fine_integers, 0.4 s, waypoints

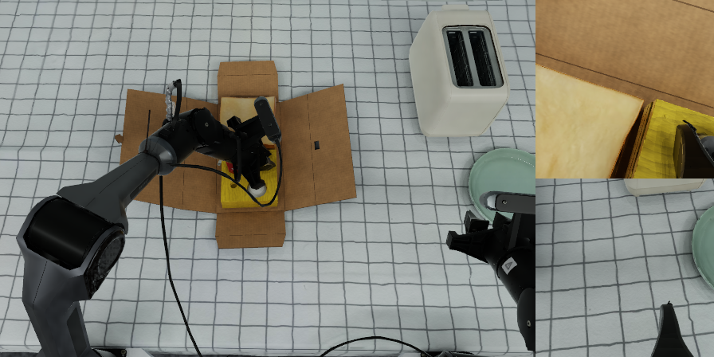R 217 -317 192, 71 -7 -70, -9 -100 1, 35. L 379 16 58, 16 -52 -84, -94 -34 3, 18. Camera -2 7 857, 39 1 -92, 1 -100 0
21678,-31698,19247,28585,-1250,11975,3546,37923,1574,5838,22360,-15474,6317,1767

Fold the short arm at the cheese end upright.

21704,-31691,19274,28590,-1263,12007,0,37923,1574,5838,22360,-15474,6317,3220
